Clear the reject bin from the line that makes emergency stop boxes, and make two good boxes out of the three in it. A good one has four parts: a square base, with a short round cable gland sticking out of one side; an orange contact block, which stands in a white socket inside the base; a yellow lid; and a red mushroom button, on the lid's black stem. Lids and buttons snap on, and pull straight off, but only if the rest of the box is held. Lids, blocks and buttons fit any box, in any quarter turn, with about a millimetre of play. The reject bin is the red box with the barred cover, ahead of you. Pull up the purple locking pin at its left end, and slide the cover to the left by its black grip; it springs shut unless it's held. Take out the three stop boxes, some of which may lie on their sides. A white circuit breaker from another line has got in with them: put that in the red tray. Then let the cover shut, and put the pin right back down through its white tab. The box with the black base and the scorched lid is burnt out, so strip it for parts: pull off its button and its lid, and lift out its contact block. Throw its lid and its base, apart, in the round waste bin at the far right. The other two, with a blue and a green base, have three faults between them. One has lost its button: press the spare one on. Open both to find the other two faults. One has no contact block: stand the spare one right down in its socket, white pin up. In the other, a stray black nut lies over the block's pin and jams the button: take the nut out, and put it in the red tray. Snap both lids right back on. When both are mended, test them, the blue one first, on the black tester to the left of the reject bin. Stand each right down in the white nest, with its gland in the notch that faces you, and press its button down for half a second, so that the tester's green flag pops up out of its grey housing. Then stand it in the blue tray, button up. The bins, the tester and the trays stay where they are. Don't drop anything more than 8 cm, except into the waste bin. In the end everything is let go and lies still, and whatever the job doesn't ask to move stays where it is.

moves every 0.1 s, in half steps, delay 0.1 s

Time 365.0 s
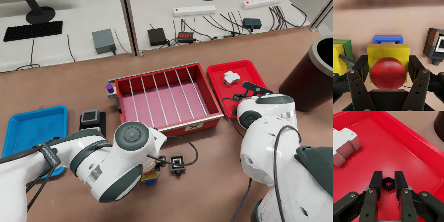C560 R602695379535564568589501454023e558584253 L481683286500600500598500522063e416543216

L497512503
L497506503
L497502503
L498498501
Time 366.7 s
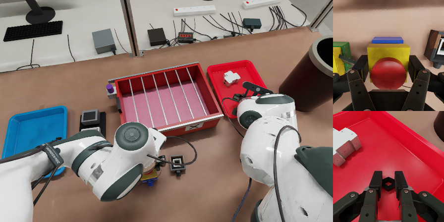C560 R602695379535564568589501454023e558584253 L481685287500600500598500522063e417544218

L497500497
L497502495
L495502495
L495502495
L495502495
L497500497
hold
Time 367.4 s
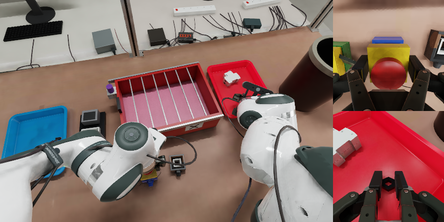C560 R602695379535564568589501454023e558584253 L481684287500600500598500522063e417544217

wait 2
L499502498
L498504500
L500508500
L500512500
L501514502
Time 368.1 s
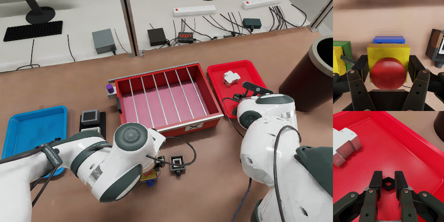C560 R602695379535564568589501454023e558584253 L480685286500600500598500522063e417544217

L503516503
L505514505
L505512505
L506512508
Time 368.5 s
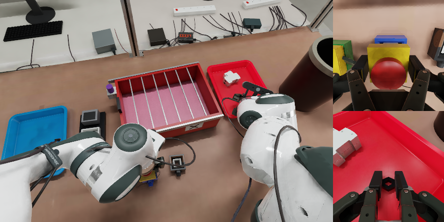C560 R602695379535564568589501454023e558584253 L480685286500600499598501522063e417544217

L506510508
L506510508
L505510505
L503510505
L503506505
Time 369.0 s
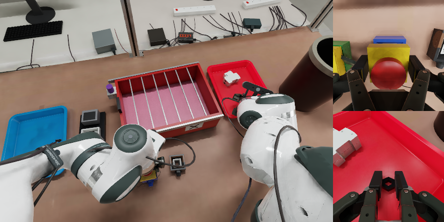C560 R602695379535564568589501454023e558584253 L480686286500600500598500522063e417544218

L503502503
hold
hold
hold
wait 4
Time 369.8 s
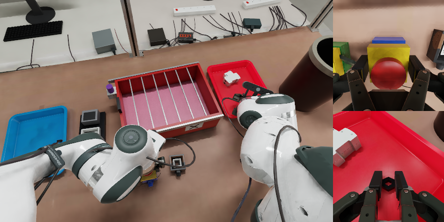C560 R602695379535564568589501453023e558584253 L481687286500600500598500522063e418545218

hold
hold
hold
L498504500
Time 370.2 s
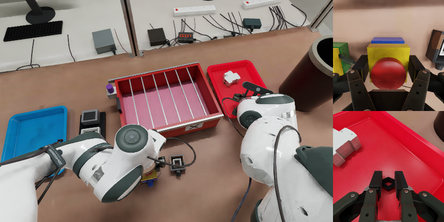C560 R602695379535564568589501453023e558585253 L481687287500600500598500522063e418545218

L498508500
L498514500
L500520500
L502524500
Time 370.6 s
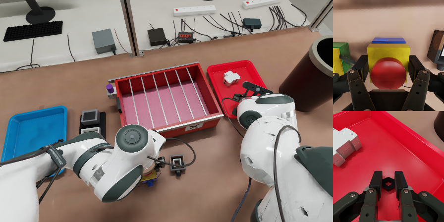C560 R602695379535564568589501454023e558585253 L481687287500600500598500522063e418545218

L500530500
L500532500
L500536500
L500540500
